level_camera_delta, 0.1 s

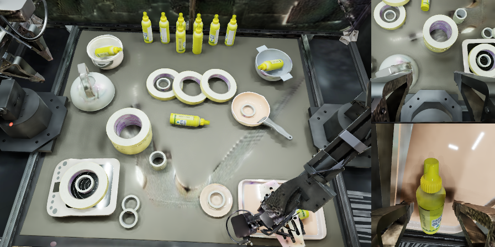R 273 712 119, 41 91 12, -28 0 96, 54. L -305 463 390, 52 85 -6, -2 -6 -100, 55. Camera 730, 1 88 48, 100 -2 0

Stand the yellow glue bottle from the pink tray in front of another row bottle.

R500500500500500500497 L500500500500500500500
